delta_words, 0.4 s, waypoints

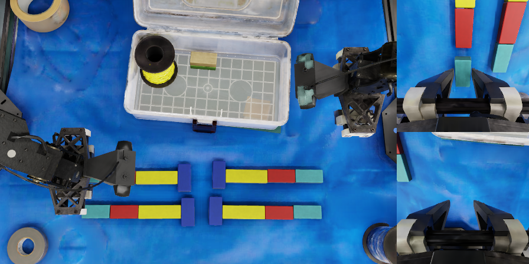R 268 701 204, 0 100 1, 1 -1 100, 40. L -224 748 75, -1 100 1, 0 1 -100, 26. Camera 787, 0 98 21, 100 0 0

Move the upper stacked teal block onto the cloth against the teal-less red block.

R open 1 L right 12 down 14 near 2 tipright 1 close 12
